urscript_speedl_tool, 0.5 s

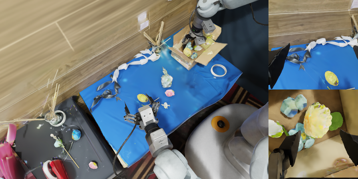R 288 813 679, -8 100 2, -95 -7 -31, 61. L -36 620 261, -38 27 88, 92 1 39, 92. Camera 897, -6 90 44, 100 6 0

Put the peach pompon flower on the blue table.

speedl(in_tool([0.003, 0.000, 0.079, -0.11, -0.04, 0.07]), a=5) # right
rq_move(102) # right
speedl(in_tool([0.000, 0.000, 0.000, 0.00, 0.00, 0.00]), a=5) # left
rq_move(0) # left
